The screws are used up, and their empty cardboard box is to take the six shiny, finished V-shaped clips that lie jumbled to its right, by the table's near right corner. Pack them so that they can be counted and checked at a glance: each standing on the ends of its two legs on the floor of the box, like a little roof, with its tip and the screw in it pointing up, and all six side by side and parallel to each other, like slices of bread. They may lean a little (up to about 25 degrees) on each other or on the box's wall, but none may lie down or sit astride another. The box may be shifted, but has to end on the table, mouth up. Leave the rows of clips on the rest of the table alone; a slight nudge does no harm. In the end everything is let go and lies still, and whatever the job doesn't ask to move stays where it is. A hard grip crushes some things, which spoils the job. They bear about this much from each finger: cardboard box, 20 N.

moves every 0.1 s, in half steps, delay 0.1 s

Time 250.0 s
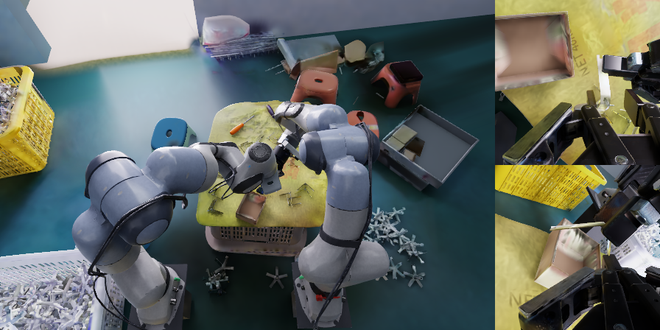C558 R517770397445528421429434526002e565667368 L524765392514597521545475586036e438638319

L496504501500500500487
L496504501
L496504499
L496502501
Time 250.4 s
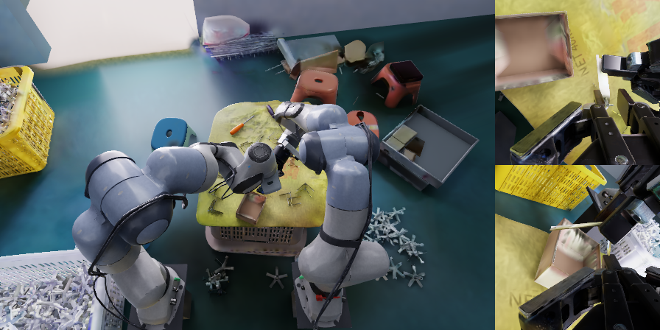C558 R517770397445528421429434526002e565667368 L524765392515597521545475586022e438638319

hold
hold
hold
hold
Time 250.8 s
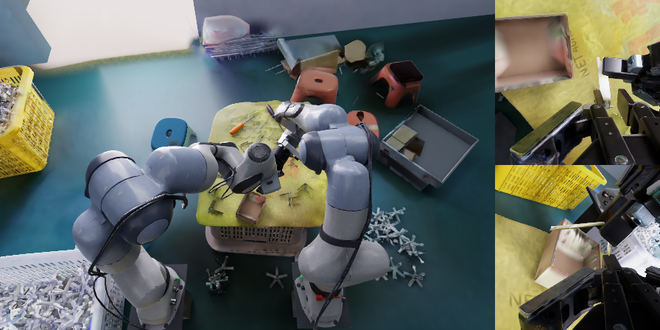C558 R517770397445528421429434526002e565667368 L523765393514597521545475586022e438638319

L502500498500500500486
L502500498500500500486
L502500498500500500486
hold
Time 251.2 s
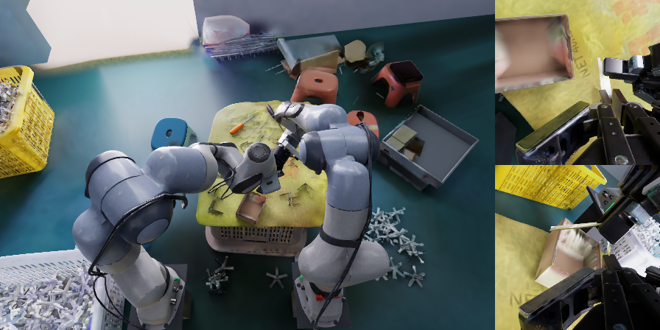C558 R517770397445528421429434526002e565667368 L523766393514597521545475586010e438638319

hold
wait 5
R500500500500498502517
R500500500500498502517
R500500500500498502517
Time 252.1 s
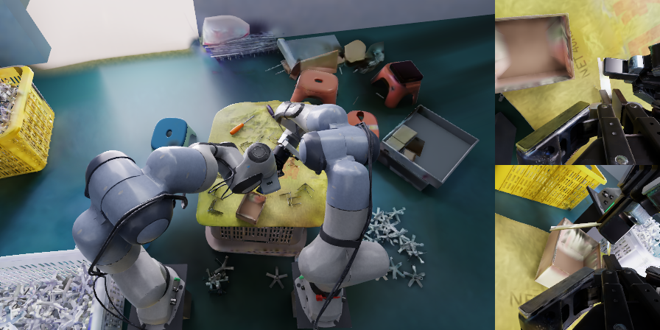C558 R517770397445528421429434526008e565667368 L523766393514597521545475586010e438638319

R502500500500500500505
hold
hold
hold
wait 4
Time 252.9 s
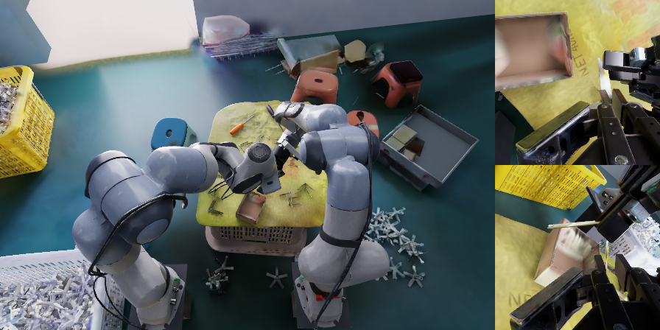C558 R517770397445528421430434526019e565667368 L523765393515597521545475586010e438638319

R514494516502498500500 L493502491
R526490532506498503500 L490504484
R536496533533486507500 L473504474496496499500
R542504530561476513500 L457504464494494499500
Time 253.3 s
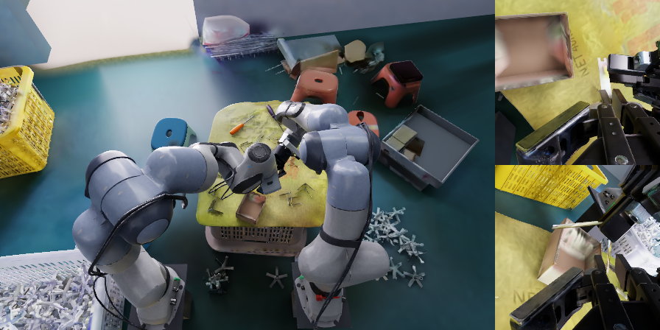C558 R519770398446529421429433524019e565666368 L523766392514597521544475586010e438638319

R540514518585464514500 L441498457492488497500
R532516502597456514500 L430488456491486495500
R527516484600446510500 L424478453489482492500
R523516469598438508500 L420474452487482492500
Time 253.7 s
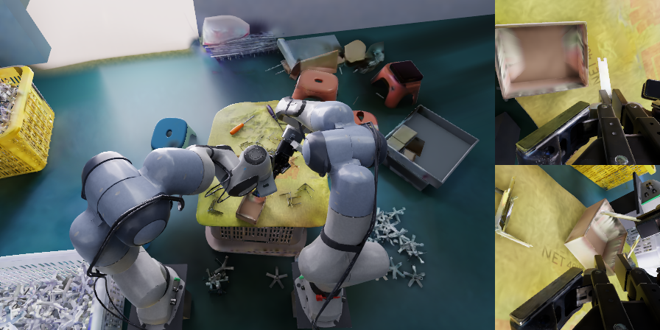C558 R527773403456555429434427483019e565658361 L517768390513597518540478589010e436637318

R523516463592430503500 L416472452487482492500
R527518463589426498500 L414474451487484494500
R529520466584420494500 L414476450487484494500
R530520470578416489500 L416476450485486494500
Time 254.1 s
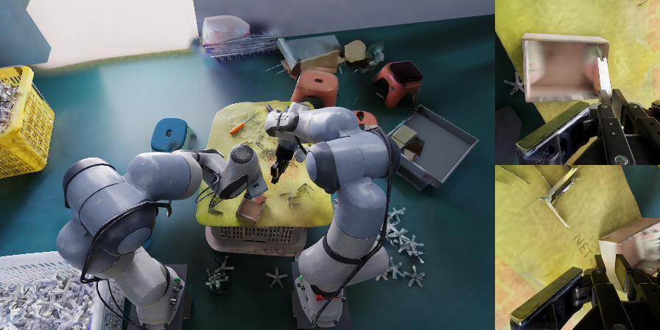C558 R531777401477584451451446431019e563644343 L508766386513598515530482593010e430635313

R532522472571412482500 L418476448485486494500
R530524476566410475500 L418476450485486494500
R525530479556418474500 L426478451487486494500
R517536480546426476500 L432478454487488494500
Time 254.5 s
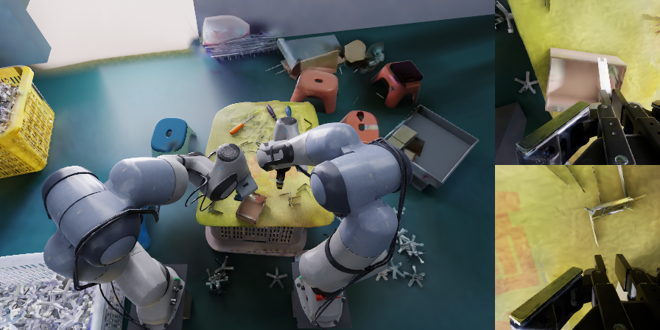C558 R537782398504598480487481403019e562638329 L497765382512599510522487597010e423633307

R508542485530454486500 L445480458489492492500
R497546493517478494500 L455482461491494493500
R492532501508494499500 L471484466493496493500
R490520511 L480488469495500493500
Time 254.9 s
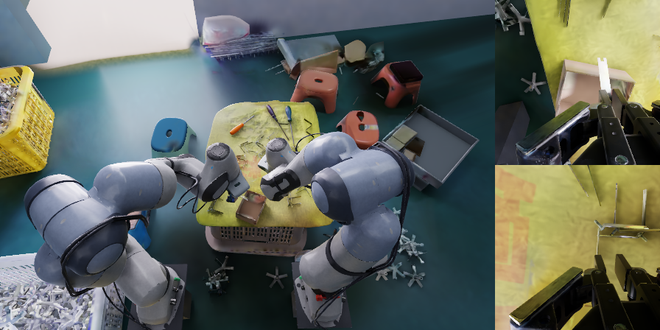C558 R540788394516599497513495401019e561637325 L490764380512599508517490598010e418633303

R490512515504504503500 L488488472495500493500
R490508515504506503500 L491490475495500493500
R490506517504506503500 L493488477495500493500
R492506515504506501500 L493488477495500493500
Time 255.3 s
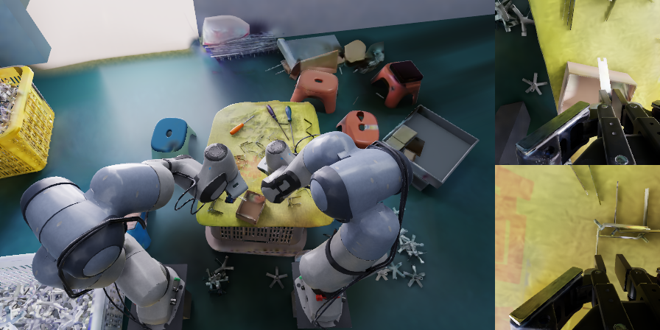C558 R540789394516599498514496401019e561637327 L489764379512599508516491598010e417633302

R492506513 L493488479497502495500
R494506511 L494490483
R495504509 L497494490
R497502506 L501498496
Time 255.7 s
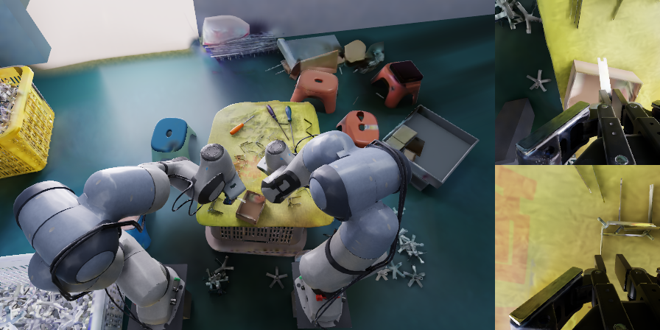C558 R539790395516599499512497401019e561637328 L488762377514599506516492598010e415633299

hold
L504504503
L504504503
L504504503
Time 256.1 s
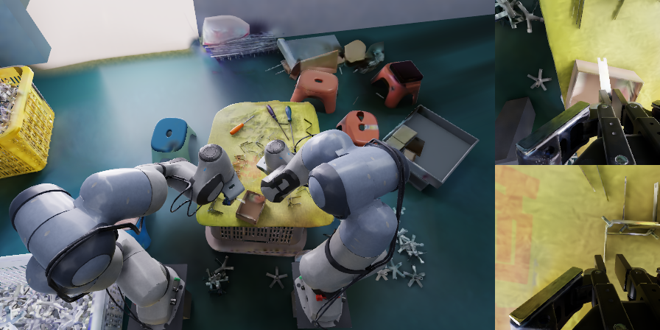C558 R539791396516599499512497401019e560638329 L488762376515599506516492598010e414633298

L504504503
L504504503
L504504503
L504504503
L504504503
L504504503
R500500500 L504504503
R500504500 L504504503
R500506502498500502500 L503502505
R499510504 L505500505
R499510504 L503500505
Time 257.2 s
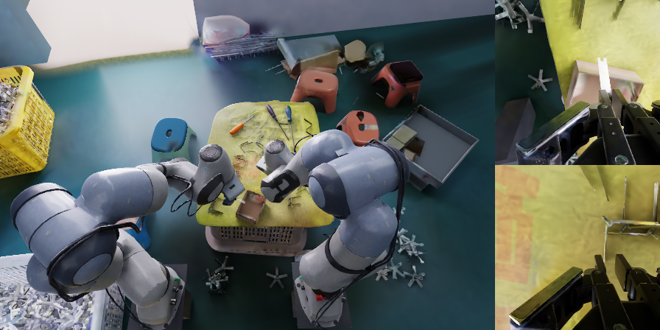C558 R539791396516599499512497401019e560638329 L488762376514599506516492598010e414633299

R499510504
R499514504
R499518504
R499520504
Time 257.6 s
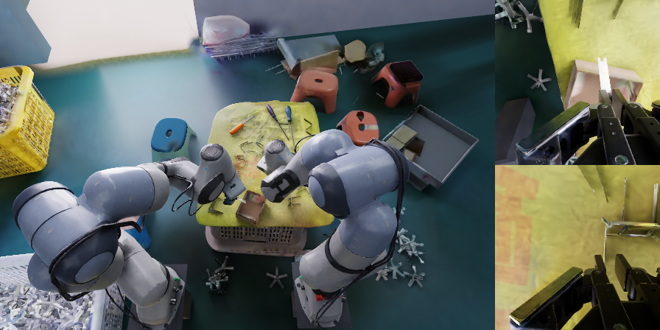C558 R539791396516599499511497401019e560638329 L488762376514599506517492598010e415633299

R499522504
R499522506
R499520506
R499520506
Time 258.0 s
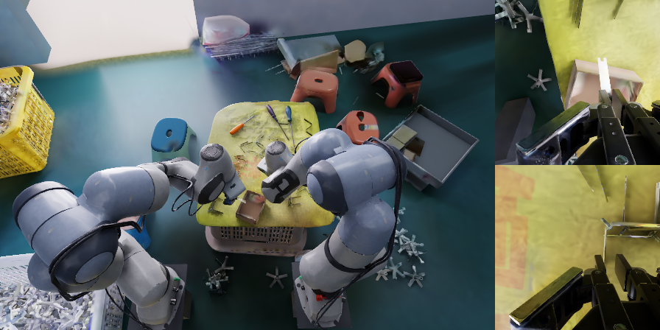C558 R539793395516599498511496401019e560639331 L488762376514599506517492598010e415633299

R499518506
R499516504
R499516504
R499512504
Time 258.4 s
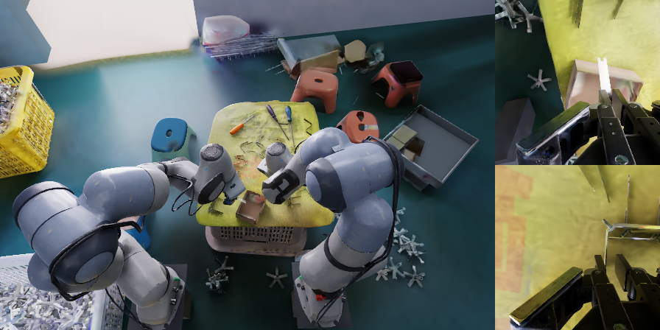C558 R540795395515599498512496401019e560639333 L488762376514599506517492598010e415633299

R499508504
R499506504
R497506504
R497504504
R497504504
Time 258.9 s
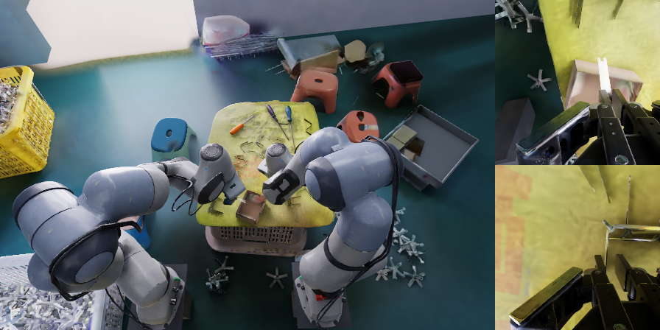C558 R540796395515599498512496401019e560640334 L488762376514599506516492598010e415633299

R499504504
R500502502
hold
hold
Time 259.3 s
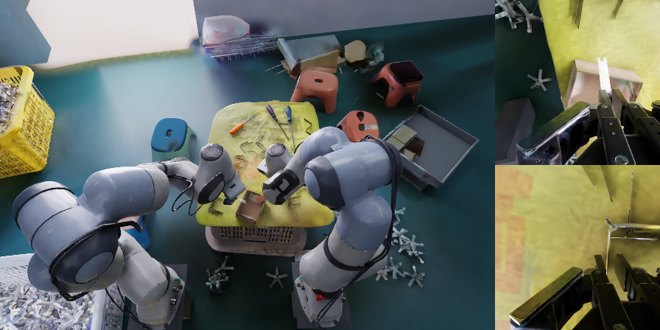C558 R539796396515599498512496401019e559640334 L488762376514599506516492598010e415633299

hold
hold
R502500500500500500481
R502500500500500500481
R502500500500500500482
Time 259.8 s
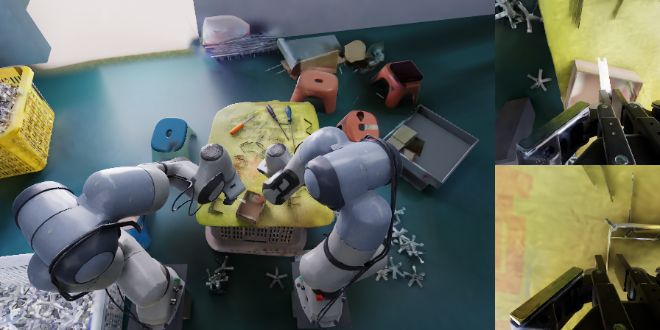C558 R540797396515599498512496401010e559640334 L488762376514599506516492598010e415633299

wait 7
R498492500
R498484500
R498472500
R500460498
R501440496
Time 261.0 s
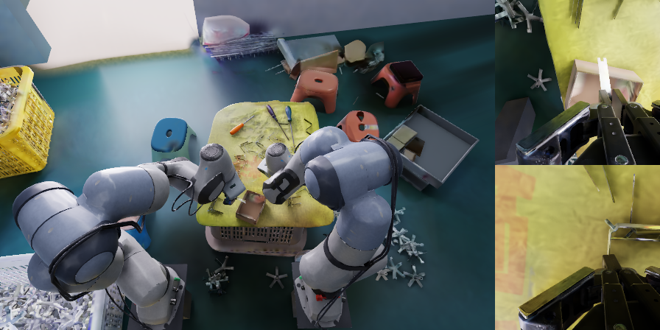C558 R540796397515599499512497401002e560640334 L488762376514599506516492598010e415633299

R501422492
R500410488493520505498 L504500499498506502500
R498408486489538509498 L508502499495512503500
R498408486482566514498 L514504500491522507500
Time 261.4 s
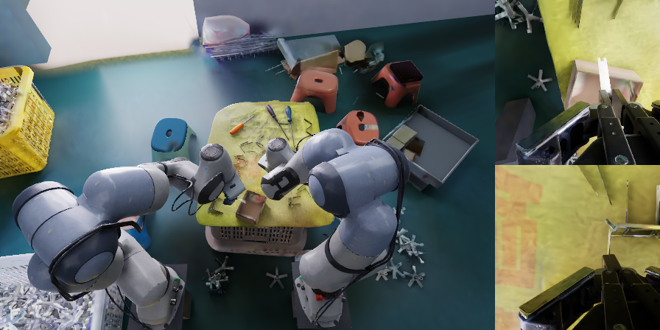C558 R540789398515599497505496400002e561638328 L489762376514599506518492598010e415633299

R497410490475586517498 L520506501486528512500
R495424493472600514498 L526510504484532514500
R492440499468606510498 L531516508482534516500
R490456503463608505498 L533522511481534518500
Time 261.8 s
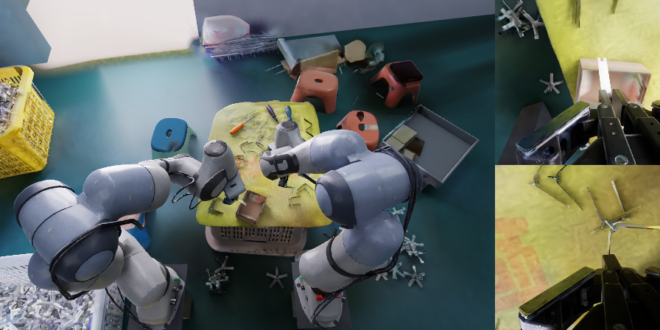C558 R541778397505598483464486408002e563636323 L490761375512599500532496595010e416633301

R485468504459610502498 L533526513479534517500
R480478509454608498498 L535528513479534517500
R478486513450606495498 L535528513480536515500
R475488517447604490498 L533528513478536515500
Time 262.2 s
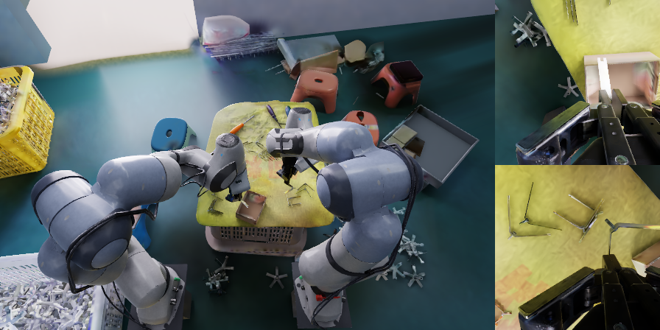C558 R543772398493594467420475445002e565637327 L493762375505599492548505588010e421633306

R473490520443602488498 L533526513478536513500
R473488522440600483498 L533526511476534513500
R473486522438596481498 L535526511476534511500
R470484524435592477498 L535526509474534511500
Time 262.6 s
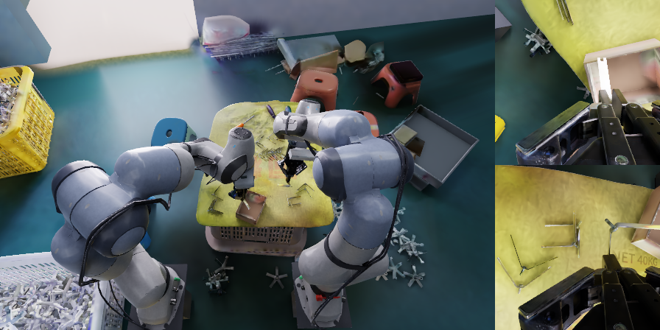C558 R544772400481585450402479501002e565641338 L496763375498599483563514576010e428634313

R470482524431590474498 L537528507475534509500
R468480524428584470498 L538530505473534508500
R468480526426580467498 L540532504473532506500
R466480526422574463498 L542536502471532506500
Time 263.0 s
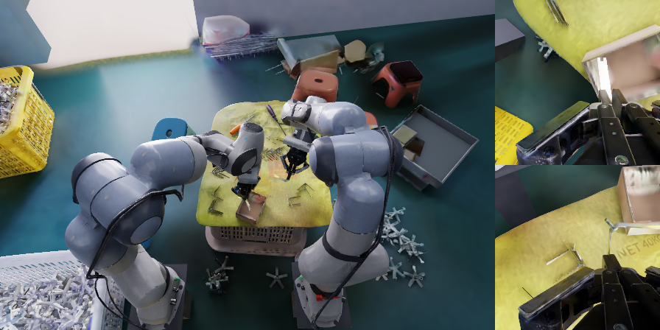C558 R545770402469571436413506549002e566649351 L499764376491596475575523562010e435637319

R464480525420572463498 L542540502471532506500
R463482521424560467498 L538546499475524505500
R462484515429550472498 L535554499479514503500
R455490502439534487498 L527552498484506502500
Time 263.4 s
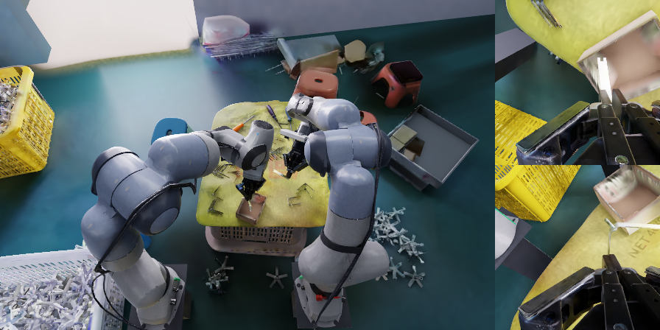C558 R544770403459553425441547565002e567659362 L502767377485594469583529548010e441640325

R449492489448524499498 L519546495486502502500
R453488491467514507498 L517534494488500500500
R460484498480508509498 L517524494490498499500
R465476507492506511498 L519518495490498499500
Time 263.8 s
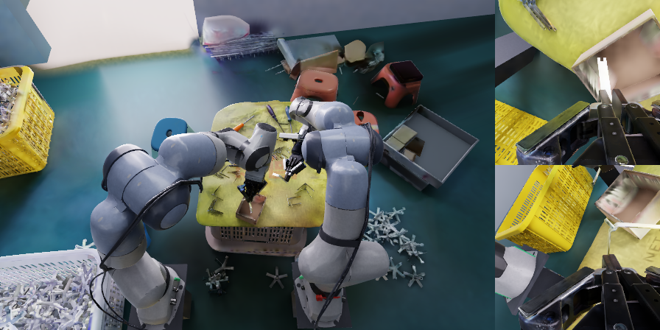C558 R542772401454537419452566558002e567668369 L502772377483593467584532544010e445643328

R466468511496506512498 L519516495492498499500
R466468513498506512498 L519516495492498499500
R466468511498506512498 L517516494490498499500
R473476508499504510498 L515516496492498499500
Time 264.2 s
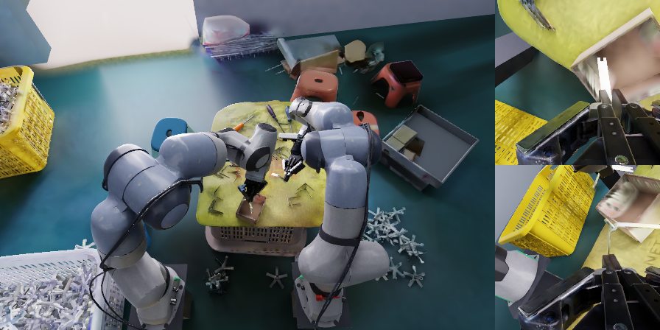C558 R541771401453535419452567557002e567669370 L503772377483593466584531544010e445643328

R481486503499502506498 L508514499492498499500
R488494498 L504508501
R494498497
R496500497 L500496500
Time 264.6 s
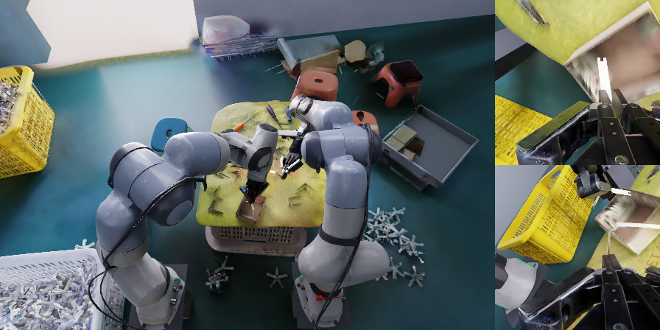C558 R538769402450533420451565557002e567669370 L505775376484591463584533544010e447645331

L498494498
L499494496
L497496495
L497496495
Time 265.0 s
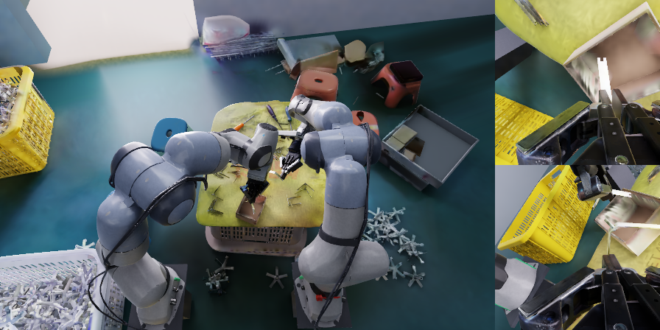C558 R538769402450532419450565557002e567669370 L505775377484591462584533544010e447645331

L496496497
L496496497
L496496497
L496496497
L496500499
L495504503498500502500
L495516503
L497528504
L499540506
L501550506
L501558504502496502500
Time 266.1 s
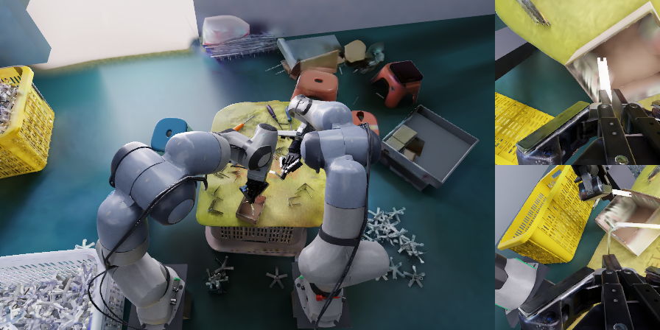C558 R538769402450532419450565557002e567669370 L504775376483591462583534543010e448645331

L504560503504492503500
L500556498508462515500
L499550492514434528500
L499544492517418535500
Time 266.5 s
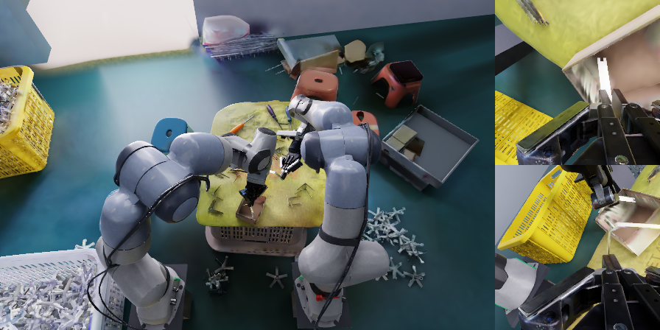C558 R538769402450533419450565557002e567669370 L504781375483590461578537551010e449647333

L499540492521416537500
L501536494518434529500
L500536498513452522500
L500534500510472512500
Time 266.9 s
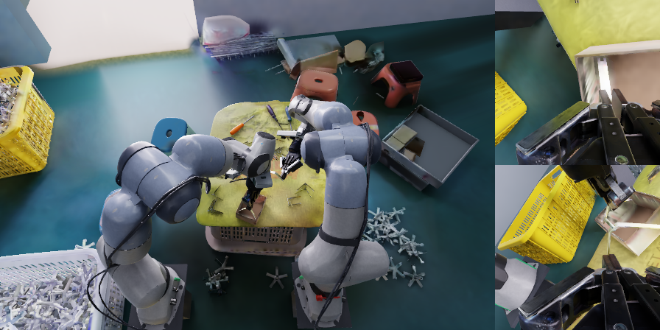C558 R538769402450532419450566557002e567669370 L503784373483590460547543577010e450647333

L499534504507484507500
L499536504505490505500
L500536502506494503500
L502534502506496503500
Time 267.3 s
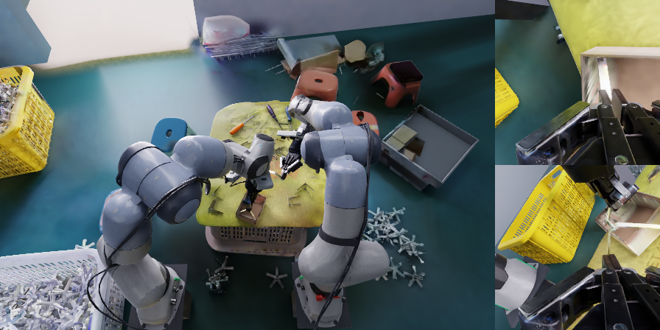C558 R538769402450532419450566557002e567669370 L502785372483590460539543581010e450647333

L502532502506496503500
L504528503506496503500
L505526505506496503500
L505524505506496503500
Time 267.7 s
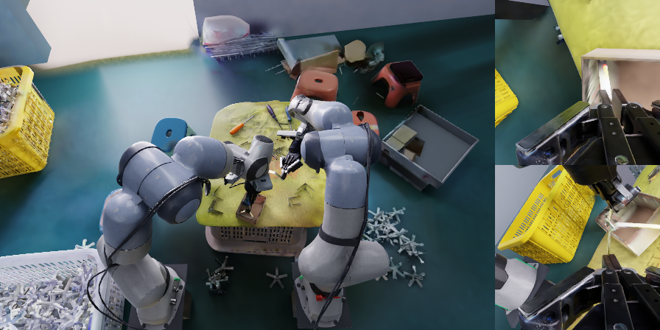C558 R538769402450532419450565557002e567669370 L501787371483590460539543581010e451647333

L507524505506496503500
L507524505506496503500
L505522505
L503516505
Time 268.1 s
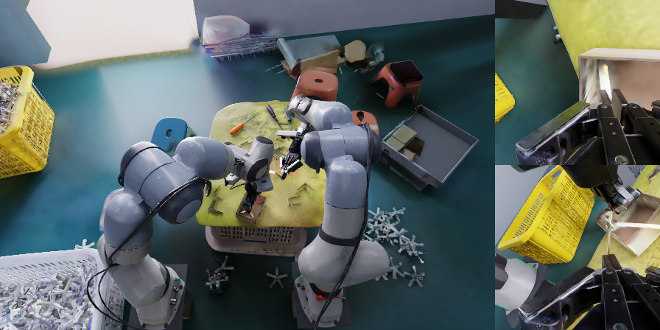C558 R538769402450533420450565557002e567669370 L502788372483591461537542583010e451648333

L501508504
L501500504
L501498504
L501498504
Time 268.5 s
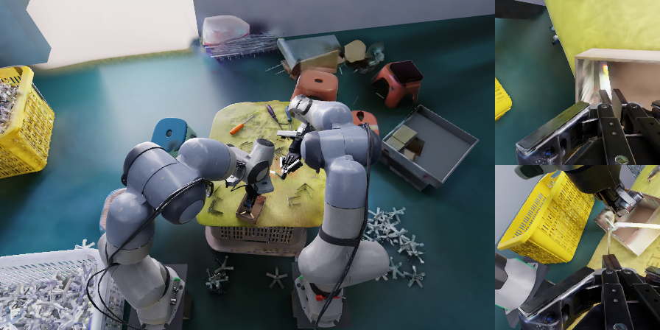C558 R538769402450533420450565557002e567669370 L502790372483591462537542583010e453649333

L501498504
L501498504
hold
hold
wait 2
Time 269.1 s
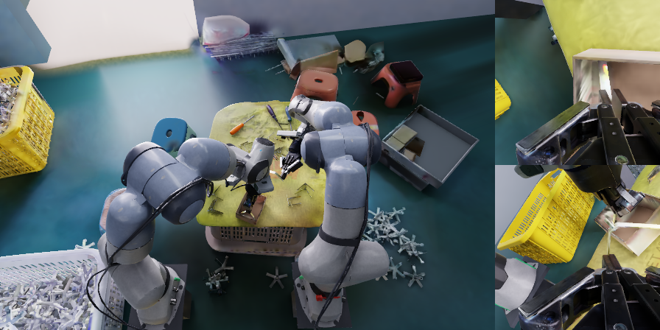C558 R538769402450533420450565557002e567669370 L502790372483591462536541583010e453649333

hold
L498500498498502500504
hold
hold
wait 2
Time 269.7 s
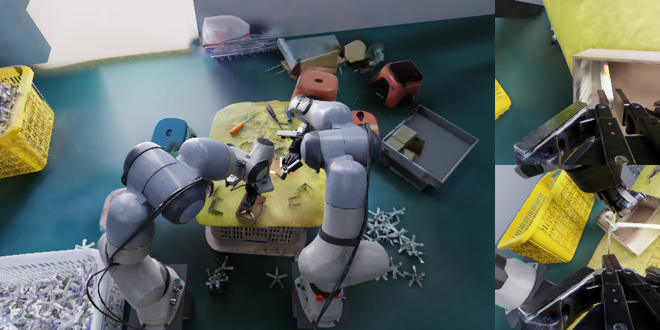C558 R538769402450533420450565557002e567669370 L502790372483591462537541583014e453649333

hold
hold
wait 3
L499496496
L497492493
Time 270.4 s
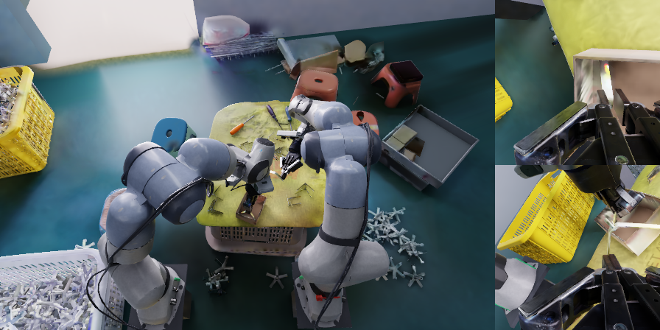C558 R538769402450533420450565557002e567669370 L502790372483591462537542583014e453649333

L495490489
L492488487
L492488485
L490486484
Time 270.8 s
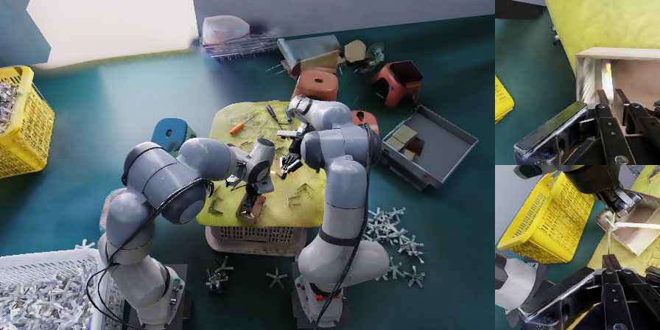C558 R538769402450533420450565557002e567669370 L502790371482591462538542582014e453649333

L490486486
L488486486
L488486488
L488484488
L488480486
L488474486
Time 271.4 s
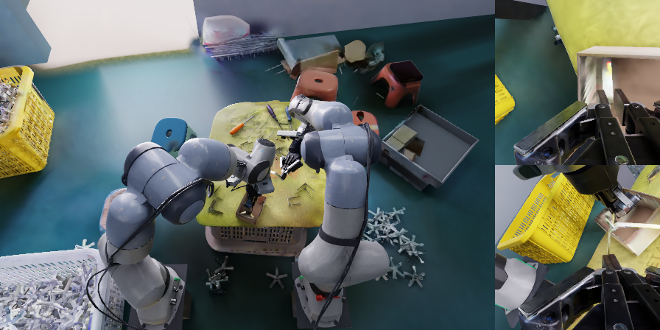C558 R538769402450533420450565557002e567669370 L502790371482590461538543582014e453648333

R495500493 L488460488
R492500487498496500498 L489448490
R485500476498494502498 L491422491
R478500469498490502498 L489402492
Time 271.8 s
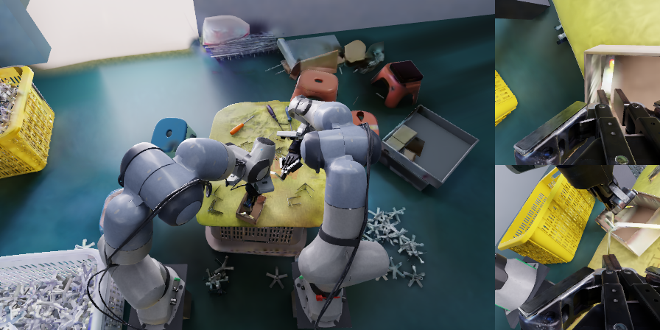C558 R538769401451532419450566557002e566669370 L502786370482590461538543582014e451647331

R477500462498490502498 L501372508515498494505
R475498460498488502498 L513348522526500489505
R477498460498488502498 L541356554554504477519
R477498460498488502498 L562372577575508468514
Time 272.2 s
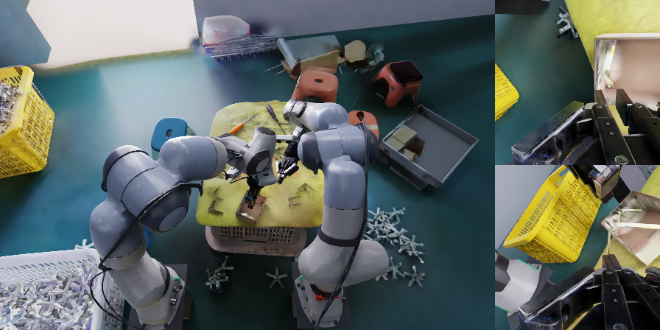C558 R534769396454530416447566553002e564668369 L506770372487593465541537584019e444641325

R481498465498490502498 L573418585582510465517
R484498469498490502498 L572460577575510468500
R489498476498492502498 L558494559558506476500
R493498481498494502498 L548514549543504484500
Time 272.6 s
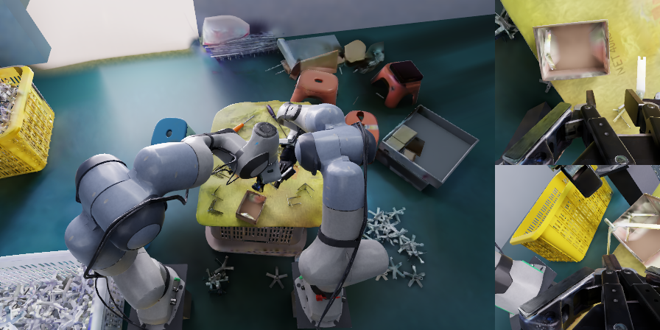C558 R531769391458528414443566549002e562667368 L518756386503600502548497588037e435636316

R495498489 L528514530528502490500
R499498494 L518510519517502494500
R501496496 L513506510510500497500
R502496498 L509502507508500499500
